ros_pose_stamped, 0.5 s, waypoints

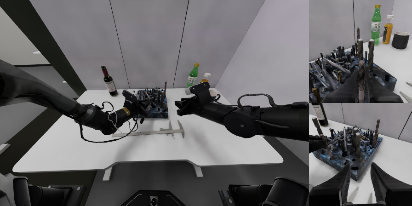R 311 -130 186, 78 44 -44, 50 -87 0, 32. L 360 27 142, 77 -60 -22, -62 -78 -1, 9. Camera 17 -11 456, 73 0 -68, 0 -100 0
right_pose: {position: {x: 0.3108, y: -0.1303, z: 0.1861}, orientation: {x: -0.820, y: -0.218, z: -0.512, w: 0.134}}
right_gripper: {position: 0.0319}
left_pose: {position: {x: 0.3598, y: 0.0274, z: 0.1421}, orientation: {x: 0.735, y: -0.259, z: 0.593, w: 0.200}}
left_gripper: {position: 0.0092}

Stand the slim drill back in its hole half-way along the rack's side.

right_pose: {position: {x: 0.3109, y: -0.1298, z: 0.1855}, orientation: {x: -0.820, y: -0.218, z: -0.511, w: 0.134}}
right_gripper: {position: 0.0322}
left_pose: {position: {x: 0.3595, y: 0.0298, z: 0.1384}, orientation: {x: 0.740, y: -0.253, z: 0.590, w: 0.201}}
left_gripper: {position: 0.0000}
